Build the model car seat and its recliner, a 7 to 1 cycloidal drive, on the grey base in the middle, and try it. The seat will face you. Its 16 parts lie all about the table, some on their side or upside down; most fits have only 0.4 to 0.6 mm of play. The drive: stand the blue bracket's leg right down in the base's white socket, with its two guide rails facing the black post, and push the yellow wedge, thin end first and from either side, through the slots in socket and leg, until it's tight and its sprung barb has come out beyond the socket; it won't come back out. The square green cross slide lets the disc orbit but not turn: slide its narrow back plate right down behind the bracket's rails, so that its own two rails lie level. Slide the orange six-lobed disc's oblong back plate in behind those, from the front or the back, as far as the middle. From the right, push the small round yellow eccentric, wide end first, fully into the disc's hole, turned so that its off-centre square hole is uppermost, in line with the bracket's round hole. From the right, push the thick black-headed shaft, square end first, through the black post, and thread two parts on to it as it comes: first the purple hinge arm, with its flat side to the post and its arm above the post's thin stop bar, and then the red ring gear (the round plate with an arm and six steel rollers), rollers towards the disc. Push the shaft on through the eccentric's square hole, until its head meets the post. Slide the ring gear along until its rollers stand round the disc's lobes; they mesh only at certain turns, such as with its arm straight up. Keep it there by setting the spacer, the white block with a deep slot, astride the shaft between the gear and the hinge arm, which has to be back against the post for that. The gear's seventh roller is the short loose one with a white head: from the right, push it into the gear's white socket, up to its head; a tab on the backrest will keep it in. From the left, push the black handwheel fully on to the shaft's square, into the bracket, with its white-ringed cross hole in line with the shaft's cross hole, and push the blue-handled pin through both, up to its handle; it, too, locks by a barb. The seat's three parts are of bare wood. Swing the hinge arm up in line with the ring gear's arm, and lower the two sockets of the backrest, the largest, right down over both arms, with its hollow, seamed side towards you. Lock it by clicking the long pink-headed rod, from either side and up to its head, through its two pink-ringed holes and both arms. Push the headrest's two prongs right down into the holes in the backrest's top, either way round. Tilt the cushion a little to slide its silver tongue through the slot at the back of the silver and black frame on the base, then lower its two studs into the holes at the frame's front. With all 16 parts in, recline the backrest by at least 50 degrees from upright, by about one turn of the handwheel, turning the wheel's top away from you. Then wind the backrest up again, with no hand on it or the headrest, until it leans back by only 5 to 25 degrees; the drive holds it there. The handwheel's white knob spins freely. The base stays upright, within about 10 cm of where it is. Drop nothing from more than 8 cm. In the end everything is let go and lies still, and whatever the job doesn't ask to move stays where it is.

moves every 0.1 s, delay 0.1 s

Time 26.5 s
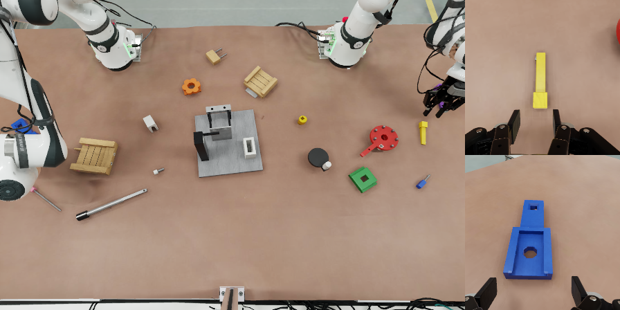C570 R306722336452566558574495567088e366601389 L693722371493592461402500519044e647570436

R487504497499499505500 L498497496e424512440
R488503497499499504500 L499497497e425512439
R488502498499499504500 Le425512439
R488503499499499504500 Le426513439
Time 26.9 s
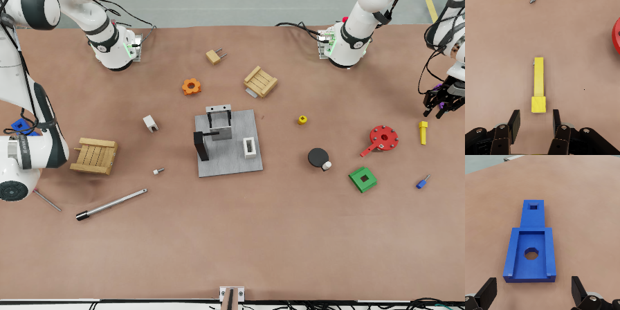C570 R305724337451565558575496566088e366603387 L692721370492591459402500520044e646569436

R489503499499498504500 L502501503e427513439
R491501499499498503500 L503501503e428513439
R492500499499498503500 L502501503e428513439
R492498499499499503500 L502501503e428513439
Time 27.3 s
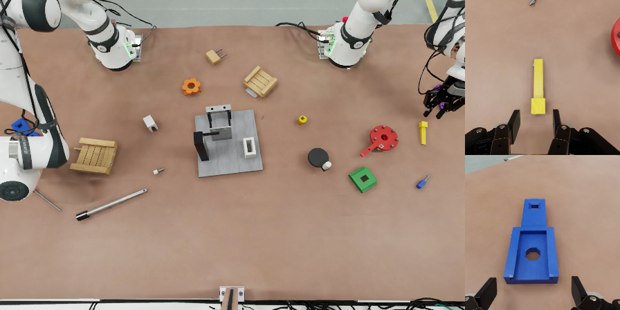C570 R304725337451565558575497566088e366604387 L692721369492591459402501521044e646569436

R493498499499499503500 L502501503e428513439
R493498499499499503500 L502501503e428513439
R494498499499499503500 L502501503e428513439
R496499500 L502501503e428513439
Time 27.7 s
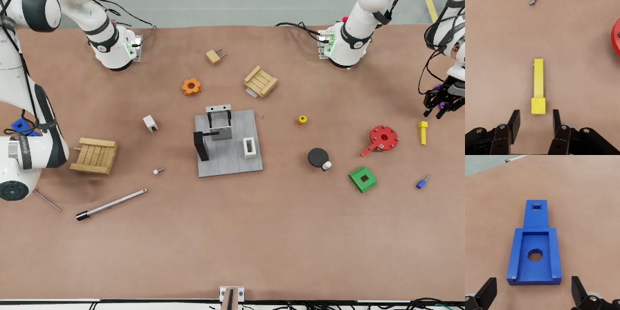C570 R302725337450564558574498567088e366604387 L692721369492591459402501520044e646569436

L502501503e428513439
L502501503e428513439
L502501503e428513439
L501501503e428513439
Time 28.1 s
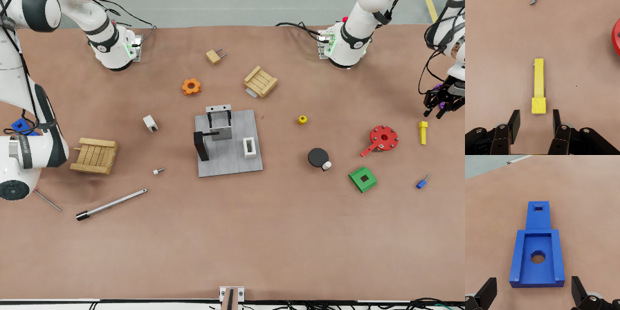C570 R301725337448564557574500567088e366604387 L692721369492591459402501520044e646569436

L501501502e428513438
L501501502e428513438
L501501502e427513438
L501501502e427513438
L501501502e427513438
Le427513438
Le427513438
Le427513438
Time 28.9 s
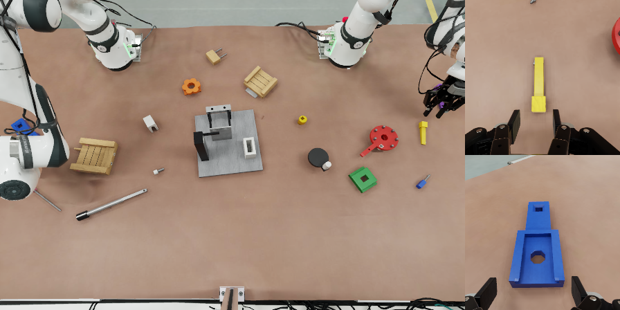C570 R302725337448564557574500567088e367604387 L692721370492591459402500520044e646569436

Le427513438
R499501502
R498503504
R496505506
R495506507
R494507507
R493507507
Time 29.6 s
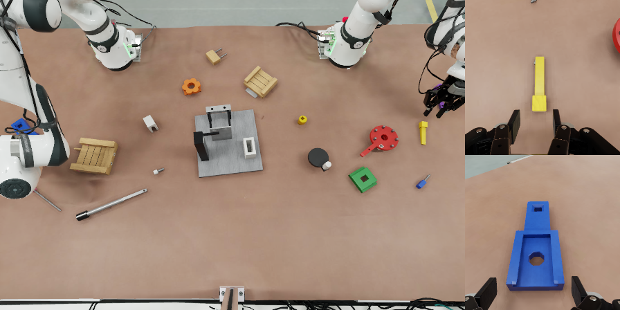C570 R301726339448564557574500567088e366604387 L692721370492591459402500520044e646569436

R494507506
R494506505
R495505503
R495505503
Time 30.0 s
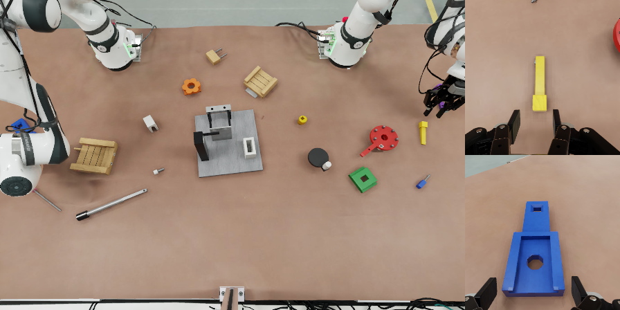C570 R299728341448563557574500567088e366604387 L692721370492591459402500519044e646569436

R494506503
R493507504
R493508505
R493509505 L499500498
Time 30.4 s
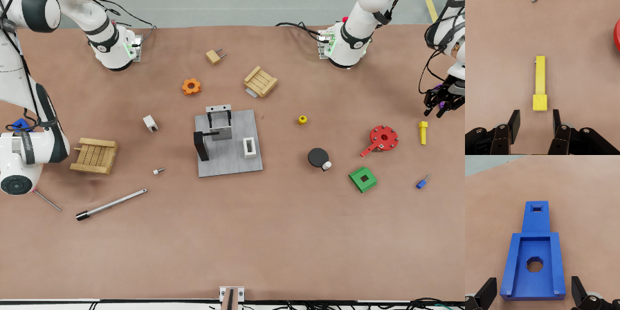C570 R298729342448564557574500567088e366604387 L693721370492591459402500519044e646569436

R494508504 L498500498
R494508504 L498500498
R493507504 L498500498
R494506503 L498500498
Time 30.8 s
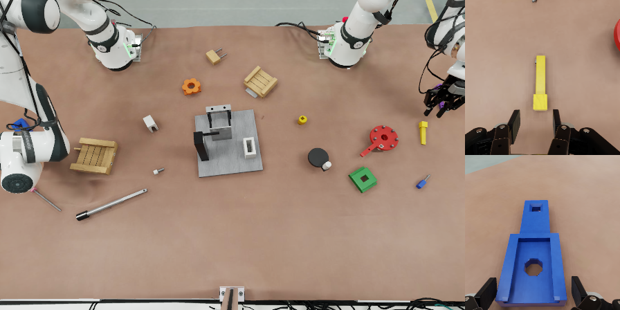C570 R297731343448564557574500567088e365604387 L693721371492591459402500519044e646569436

R495505502 L498500498
R496504501 L498500498
R497504500 L498500498
R497503499 L498500498
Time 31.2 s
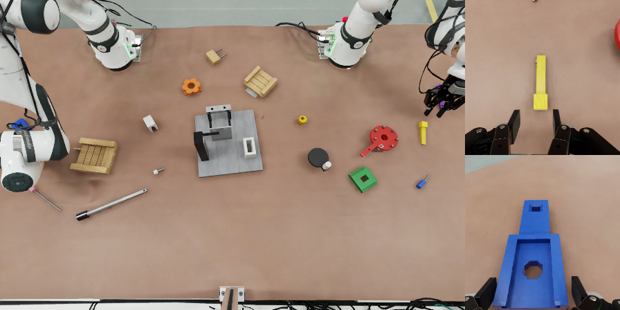C570 R296732344448564557574500567088e365604387 L693721371493591459402501519044e646569436

R497503499 L497500497
R497503499 L497500497
R497503499 L497500497
R497502499 L497500497
R498502499 L497500497
L498500498
R501500498
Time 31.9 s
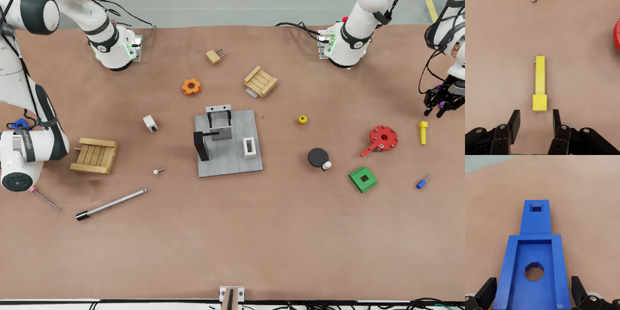C570 R295733345448564557574500567088e365605386 L692721370492591459402500520044e646569436

R501500498
R502500498
R501500498
R501500498
R500499498
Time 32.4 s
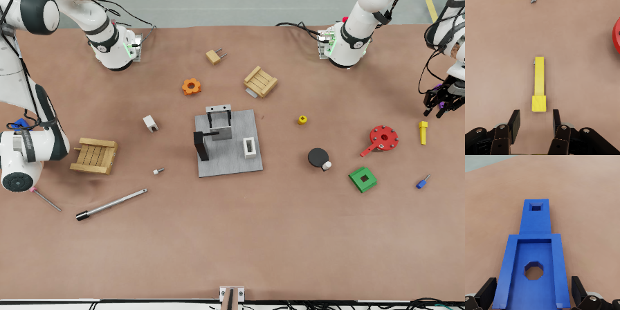C570 R295733345448564557574500567088e365605386 L692721370492591459402500520044e646569436

hold
hold
hold
hold
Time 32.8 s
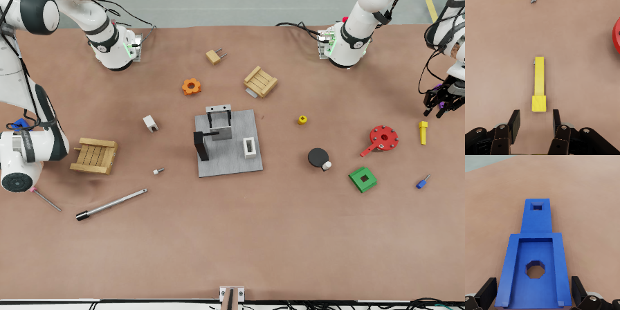C570 R295733344448564557574500567088e365605386 L692721370492591459402500520044e646569436

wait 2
R500500501501500500460
R500500501501500500460
R500499501501500500460
R500499501501500500460
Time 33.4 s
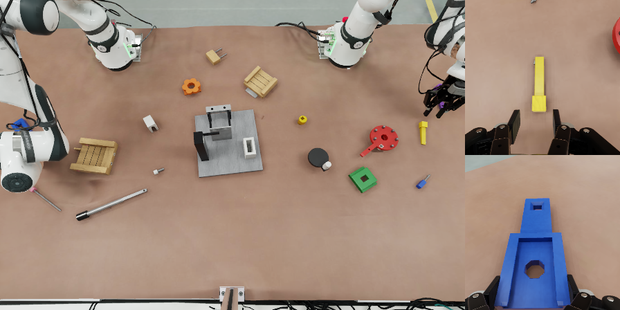C570 R295733344448564557574500567077e364605386 L692721370492591459402500520044e646569436

R500499501501500500460
R500499501501500500460
hold
hold
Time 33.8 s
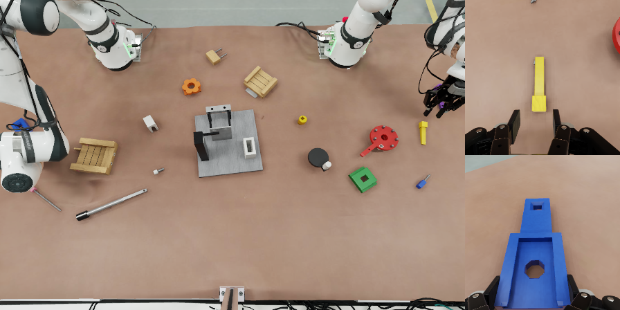C570 R295733344448564557574500567077e364605386 L692721370492591459402500520044e646569436

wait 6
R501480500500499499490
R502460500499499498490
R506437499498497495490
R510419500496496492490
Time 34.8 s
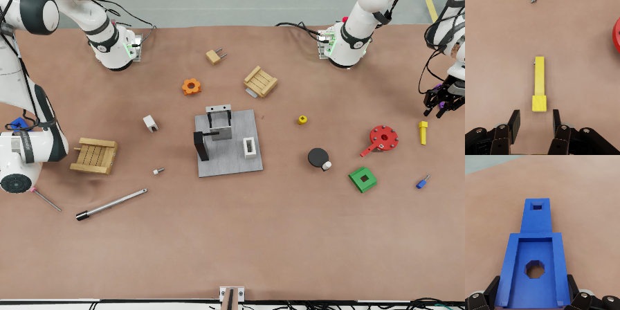C570 R295730344448563558574498568077e364603388 L692721370492591459402501520044e646569436

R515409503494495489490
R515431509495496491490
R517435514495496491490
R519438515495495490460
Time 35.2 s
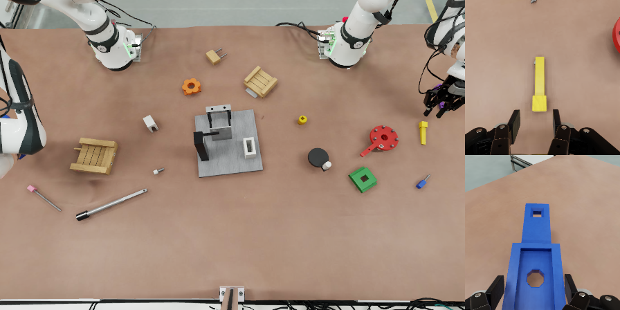C570 R297707340452569554571495570069e363590397 L692721370492591459402501520044e646569436

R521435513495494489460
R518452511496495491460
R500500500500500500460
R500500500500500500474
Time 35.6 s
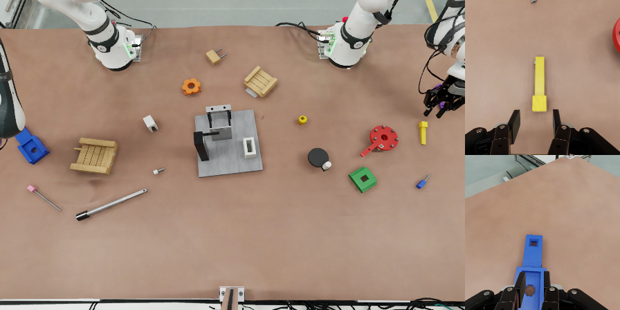C570 R300689341455574550568492573019e362581407 L692721370492591459402501520044e646569436

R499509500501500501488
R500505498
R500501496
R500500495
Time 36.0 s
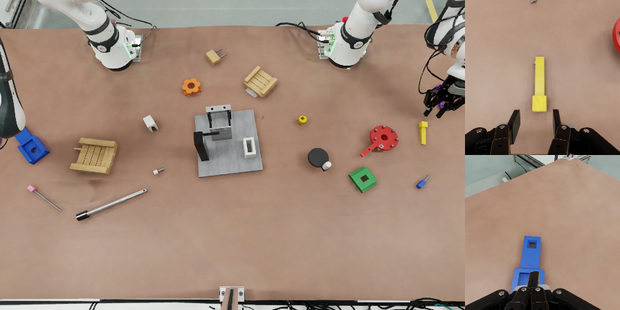C570 R299690342455573552568491573000e362581407 L692721370492591459402501520044e646569436

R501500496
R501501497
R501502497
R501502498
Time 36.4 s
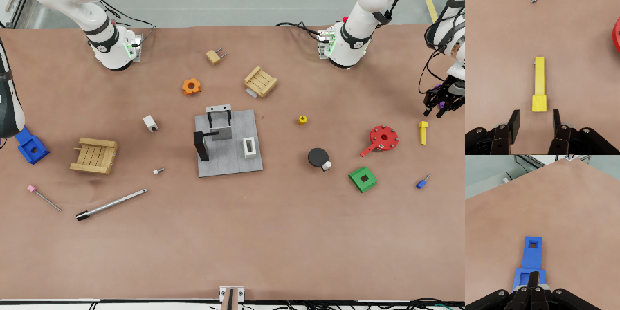C570 R299690342455573551568491573000e362581407 L692721370492591459402501520044e646569436

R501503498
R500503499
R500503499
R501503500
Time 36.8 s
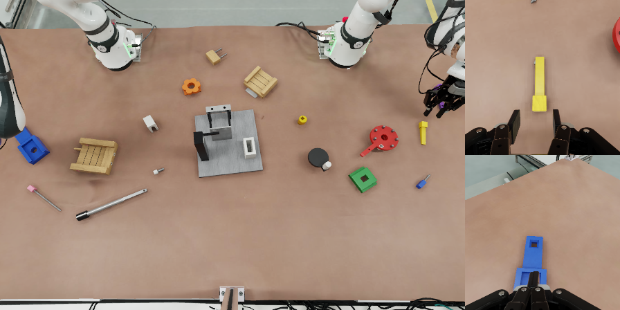C570 R299690341454573551568492573000e363581407 L692721370492591459402501520044e646569436

R501502500
R502501500
hold
hold
R504512496500501501540
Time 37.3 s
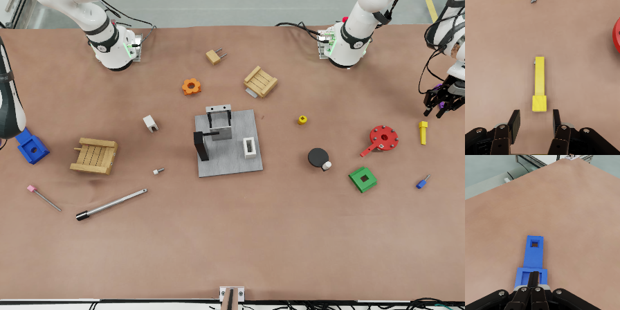C570 R299690341454573550568492573000e363581407 L692721370492591459402501520044e646569436

R507524492500502503540
R510537487501502505540
R512545483502502506540
R511544482502502506540
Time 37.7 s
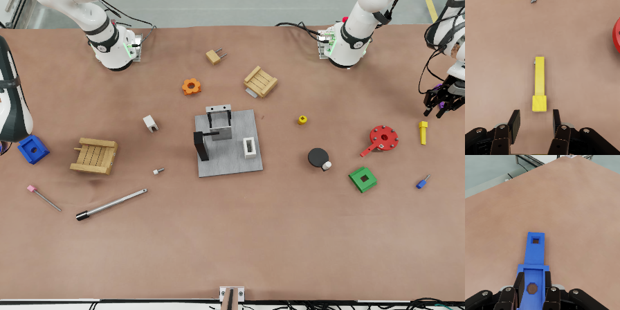C570 R300696339452572551568494573034e364584404 L692721370492591459402501520044e646569436

R510545480502502506540
R509544480502502506535
R509540481501503505521
R507537484501503504508
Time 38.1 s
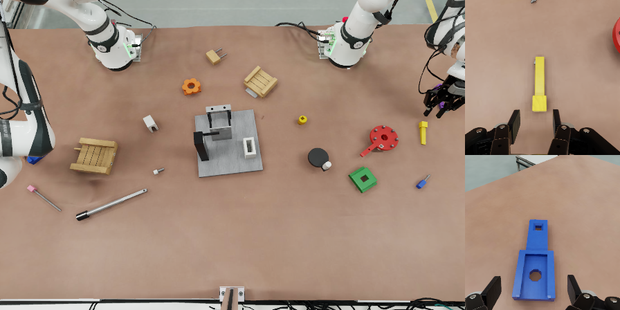C570 R303709335448567552569497572084e367593395 L692721370492591459402501520044e646569436

R505532487501502504500
R504527490500502503500
R504522492
R504516494
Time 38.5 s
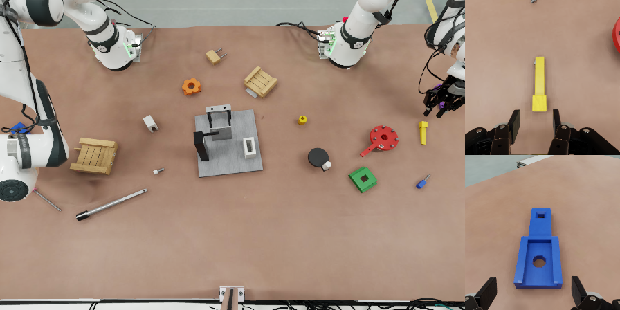C570 R304719332445564554570500572088e369602389 L692721370492591459402501520044e646569436

R502512498
R501509501
R499508503
R498509504
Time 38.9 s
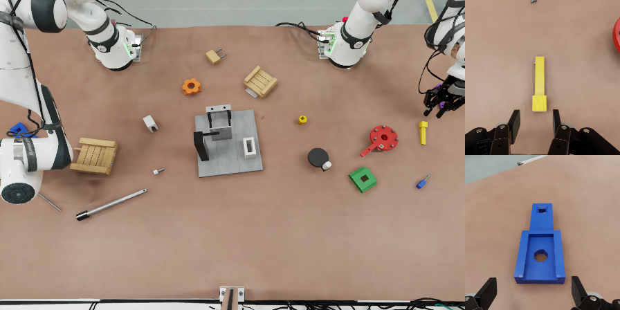C570 R304723331444563553570501572088e370605387 L692721370492591459402501520044e646569436

R496510506
R496509507
R498508506
R500505506
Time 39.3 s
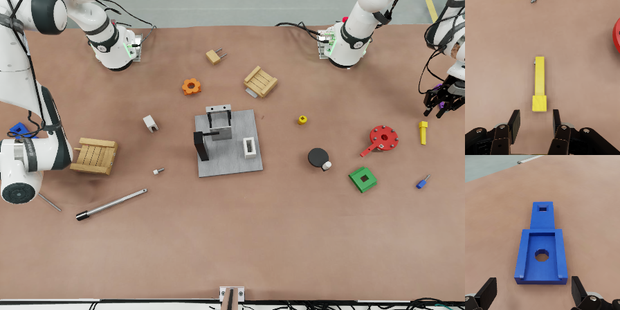C570 R303724331444564553570501572088e369606386 L692721370492591459402501520044e646569436

R501504505
R501503505
R501503505
R501503505
R501502504
